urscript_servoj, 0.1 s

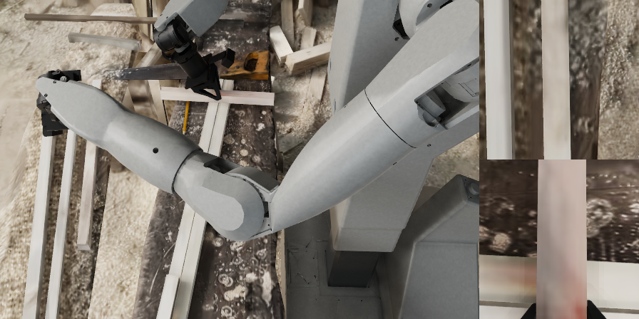R joints -55 -55 89 97 5 46 85, 390 -241 36, -51 3 -86, 4 100 0, 23. L joints 42 12 -42 -67 -29 38 77, 687 -35 115, 5 -42 -91, -99 -15 1, 89. Camera 291 809 1024, 2 -64 -77, -100 -4 0
servoj([-0.9666, -0.9612, 1.5611, 1.6873, 0.0923, 0.8017, 1.4796]) # right
rq_move(189) # right
servoj([0.7416, 0.2063, -0.7258, -1.1673, -0.5010, 0.6597, 1.3395]) # left
rq_move(3) # left

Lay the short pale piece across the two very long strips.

servoj([-0.9841, -0.9582, 1.5759, 1.6795, 0.1094, 0.8119, 1.4634]) # right
rq_move(114) # right
rq_move(1) # left
